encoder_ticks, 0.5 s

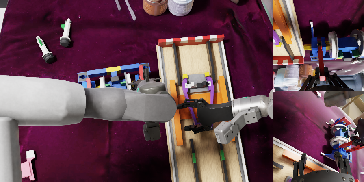R joints 49 55 -75 -77 14 -48 44, 383 -109 126, -6 88 -46, 70 37 61, 65. L joints -102 8 121 -95 15 16 -64, 476 13 145, 48 10 -87, -21 98 -1, 11. Camera 126 13 1113, 32 2 -95, 6 -100 0
2608,2675,1191,1167,2209,1504,2546,65,890,2144,3426,972,2216,2231,1317,11

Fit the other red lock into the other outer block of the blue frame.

2607,2675,1191,1167,2209,1504,2546,66,894,2129,3450,982,2211,2241,1338,0
